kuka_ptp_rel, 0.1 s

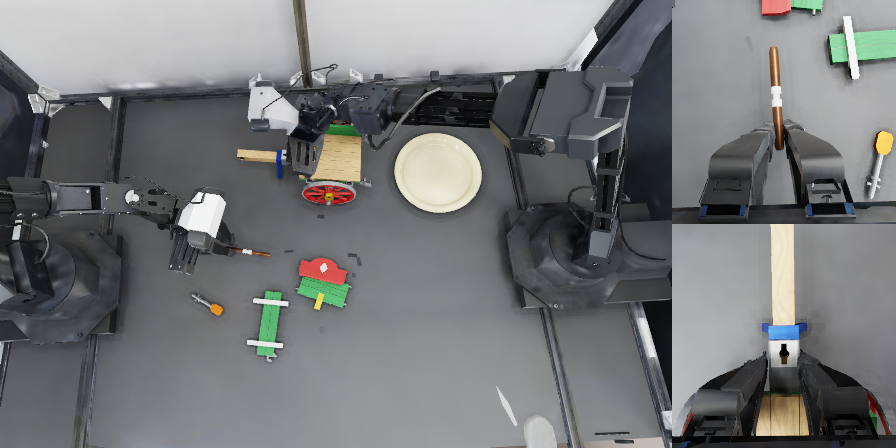R joints -27 29 -2 15 38 -31, 222 39 68, 5 45 -89, 99 -11 0, 22. L joints 21 -8 57 -62 24 90, 45 154 64, -17 -55 -82, -97 25 3, 7. Camera -162 -30 810, 31 -1 -95, -6 -100 -1

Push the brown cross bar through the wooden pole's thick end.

R: GRIP(0.0)
L: PTP_REL {A1 -0.44, A2 -0.43, A3 0.55, A4 -1.84, A5 -1.67, A6 -1.68}
L: GRIP(0.0)
